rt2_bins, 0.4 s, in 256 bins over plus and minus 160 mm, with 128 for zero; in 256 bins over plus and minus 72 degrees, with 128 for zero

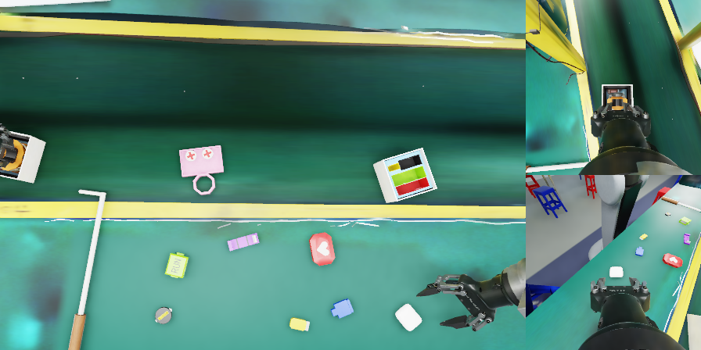R 261 -385 56, -36 45 -82, 78 63 0, 72. L 577 483 55, 6 21 -97, 98 -21 1, 33. Camera 430 12 868, 13 -6 -99, 0 -100 6

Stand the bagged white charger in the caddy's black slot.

0 118 139 111 128 128 129 114 128 129 128 128 128 128 135
